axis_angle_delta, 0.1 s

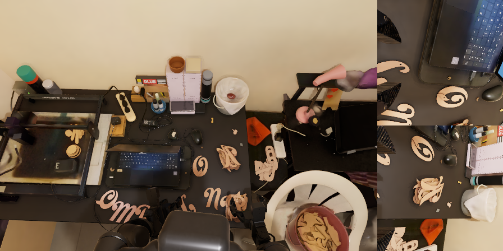R 266 -233 192, 80 12 -59, 16 -99 2, 105. L 247 102 103, 50 -25 -83, 12 -93 36, 62. Camera 70 9 1344, 43 2 -90, 3 -100 -1

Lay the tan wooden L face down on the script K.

left position: 0.3 -1.6 -1.2; rotation: -0.18 0.93 0.32 6.9; gripper: 4.9
